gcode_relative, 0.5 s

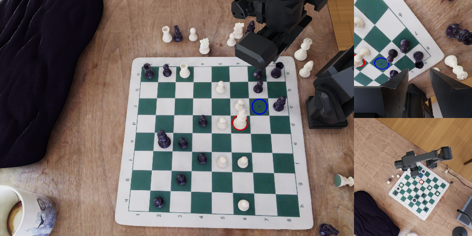R 95 -99 78, -14 13 -98, -66 -75 0, 29. Camera 238 233 578, 9 -36 -93, -100 -3 -8

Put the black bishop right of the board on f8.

G91 G1 X-14.6 Y-56.0 Z-1.4 A-3.9 B-4.5 C-1.3 S30.5
